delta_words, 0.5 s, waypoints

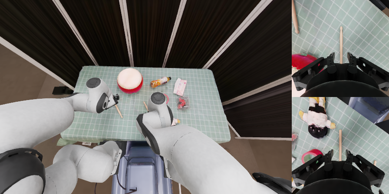R 61 751 164, 0 100 0, -88 0 -47, 46. L -252 750 244, 0 100 0, -85 0 -52, 45. Camera 863, 1 93 37, 100 -1 0

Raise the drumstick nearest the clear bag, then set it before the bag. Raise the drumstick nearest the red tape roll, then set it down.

R left 2 down 87 near 5 tipaway 0 open 1 L down 86 near 4 tipaway 0 open 1
